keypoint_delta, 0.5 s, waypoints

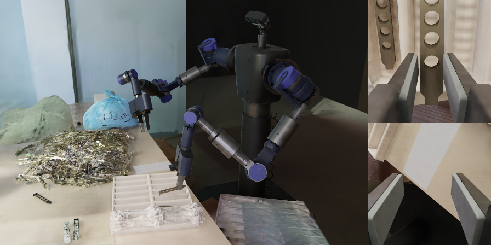R -205 704 1837, 23 83 -50, -66 52 55, 38. L -20 797 1401, -15 99 -2, -17 -1 99, 19. Camera 879, 0 34 94, 100 0 0

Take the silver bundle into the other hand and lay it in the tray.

R500500500497502502503497497 L494520496502499481495499519
